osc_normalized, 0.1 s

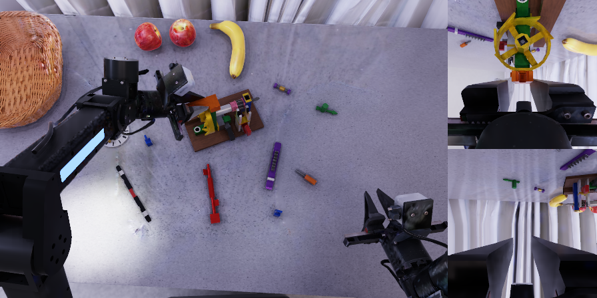R 258 -288 190, 91 9 -41, -10 99 1, 21. L 487 38 146, 25 -84 -48, 95 31 -4, 24. Camera 156 -5 766, 34 -1 -94, -3 -100 0

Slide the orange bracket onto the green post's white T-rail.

[0.000, 0.000, 0.000, 0.000, 0.000, 0.000, 0.52, 0.005, 0.001, 0.003, 0.005, -0.006, 0.004, 0.07]
